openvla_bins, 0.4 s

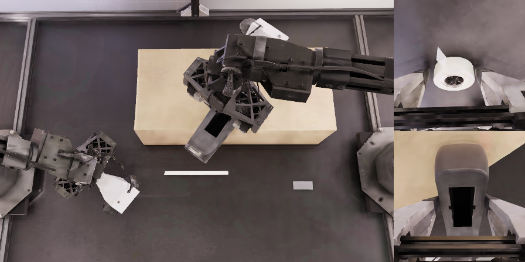R 49 -32 643, 0 29 96, 80 57 -18, 54. L -255 73 816, -28 4 96, -62 76 -21, 60. Camera 815, -1 -28 -96

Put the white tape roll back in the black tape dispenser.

124 115 133 126 144 184 145 128 128 128 128 128 128 254
